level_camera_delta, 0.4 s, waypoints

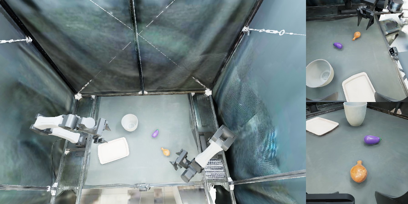R 140 1218 209, -70 46 55, 63 1 78, 73. L -293 989 302, 75 66 -9, -11 -1 -99, 74. Camera 1269, -1 88 48, 100 1 0

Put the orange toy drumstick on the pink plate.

R452533544501499499500 L500499500500500500500
